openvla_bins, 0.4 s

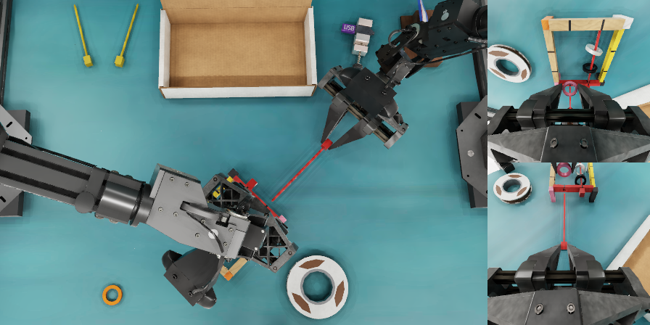R 147 -39 747, -53 67 52, -71 -69 16, 11. L 19 83 689, 17 3 98, -71 -69 15, 31. Camera 766, 0 -21 -98

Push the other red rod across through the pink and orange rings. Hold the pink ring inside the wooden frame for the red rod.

128 128 128 128 128 128 0 130 129 137 128 128 128 0
